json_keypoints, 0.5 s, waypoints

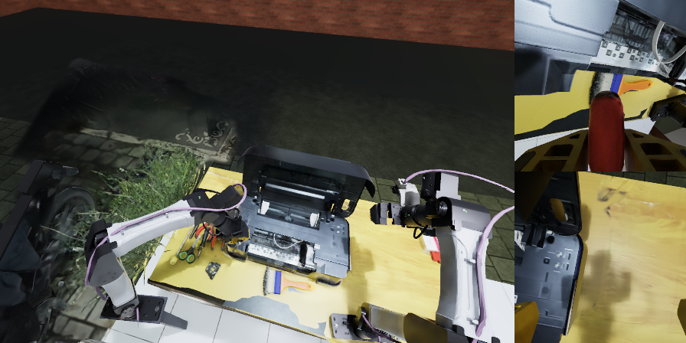R 270 -443 322, 47 -1 -88, 1 -100 2, 94. L 212 34 188, -7 -51 -86, 17 -86 49, 21. Camera -86 -23 904, 65 3 -76, 7 -100 3
{"right": {"points": [212.6, -441.6, 427.9, 268.8, -385.5, 321.3, 270.2, -499.8, 323.2]}, "left": {"points": [220.5, 94.3, 291.2, 215.9, 15.9, 198.1, 208.8, 51.3, 177.9]}}

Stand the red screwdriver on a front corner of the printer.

{"left": {"points": [246.2, 116.9, 283.5, 219.4, 46.0, 189.9, 207.8, 61.1, 183.9]}}
